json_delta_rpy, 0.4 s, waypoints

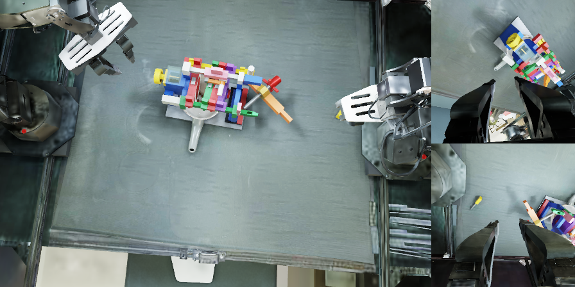R -17 -274 266, -1 12 -99, -27 96 12, 28. L 58 196 272, 1 -26 -96, 66 -72 20, 25. Camera -272 -11 1031, 23 1 -97, 7 -100 0

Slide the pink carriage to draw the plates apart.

{"right": {"position": {"x": 0.0, "y": -0.3, "z": 0.0}, "rotation": {"roll": 0.0, "pitch": 0.0, "yaw": 0.1}}, "left": {"position": {"x": -7.5, "y": 76.6, "z": -9.4}, "rotation": {"roll": 8.4, "pitch": -3.3, "yaw": -15.3}, "grip": 0.41}}
